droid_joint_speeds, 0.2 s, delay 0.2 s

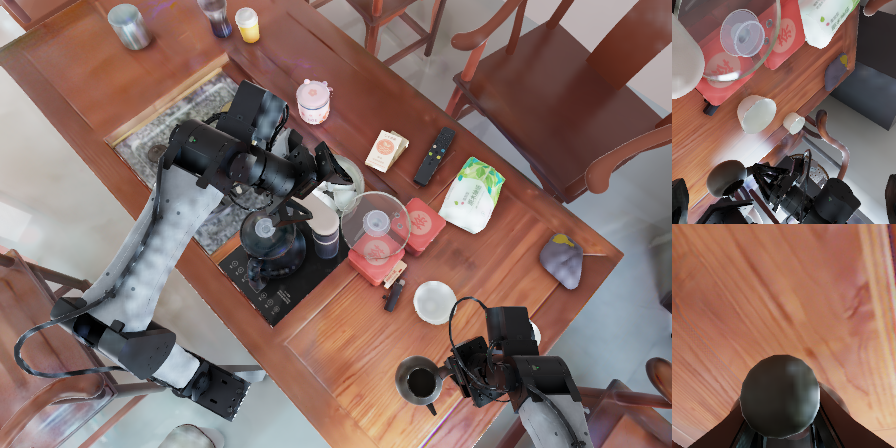R joints 26 93 65 -60 -15 69, 241 -145 92, -7 25 -97, -69 -71 -13, 25. L joints -3 100 110 -75 37 -57, 379 190 295, 30 -62 -73, 61 -47 64, 97. Camera 150 60 896, 30 14 -94, 43 -90 0

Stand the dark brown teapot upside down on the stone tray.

[0.11, -0.13, -0.01, 0.74, -0.14, -0.69, 1.00, -0.02, -0.01, -0.02, 0.01, 0.05, -0.05, 0.00]
